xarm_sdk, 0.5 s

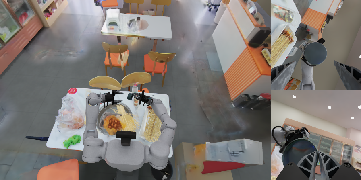R 528 -4 334, 12 92 38, 93 -24 27, 3. L 484 88 337, 28 -94 -21, 43 -7 90, 75. Camera -169 -43 1407, 57 2 -82, 7 -100 3
right.set_servo_cartesian([528.5, -3.7, 333.9, 34.8, -62.1, -136.0])
right.set_gripper_position(27)
left.set_servo_cartesian([484.4, 87.5, 336.9, 103.0, 22.4, 21.7])
left.set_gripper_position(769)

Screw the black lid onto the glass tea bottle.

right.set_servo_cartesian([528.4, -1.3, 333.7, 34.5, -61.9, -135.6])
right.set_gripper_position(0)
left.set_servo_cartesian([484.5, 87.4, 337.0, 103.0, 22.4, 21.7])
left.set_gripper_position(772)
